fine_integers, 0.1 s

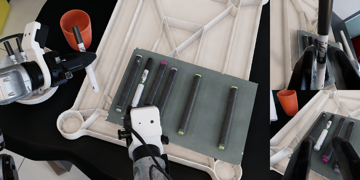R 302 87 123, 71 60 -37, 63 -78 -4, 22. L 323 223 170, 86 -34 -37, 3 -71 70, 13. Camera 92 -40 733, 36 23 -90, 54 -84 0
30241,8685,12285,-21887,-7409,-14613,2214,32313,22317,16975,21104,5293,11973,1313

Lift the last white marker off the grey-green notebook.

30928,9680,11182,-23896,-6459,-13712,2210,30822,28290,16912,23337,7136,12210,0
